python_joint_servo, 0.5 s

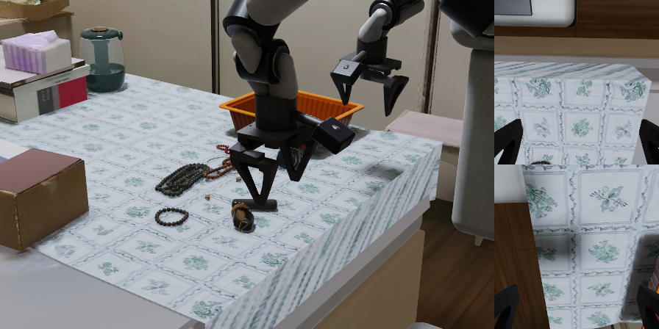R joints -55 74 -75 -141 -7 59 -57, 316 -194 147, 4 -4 -100, 100 -1 4, 89. L joints -35 113 -48 -147 -53 -48 -40, 212 269 173, -3 -2 -100, -4 100 -2, 89. Camera -327 1080 616, 54 -74 -39, -81 -59 0
right.servo_j([-0.960, 1.295, -1.303, -2.456, -0.130, 1.021, -0.994])
right.gripper.move(0.089)
left.servo_j([-0.606, 1.969, -0.842, -2.564, -0.917, -0.838, -0.691])
left.gripper.move(0.089)

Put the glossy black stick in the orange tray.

left.servo_j([-0.621, 1.977, -0.853, -2.565, -0.931, -0.836, -0.681])
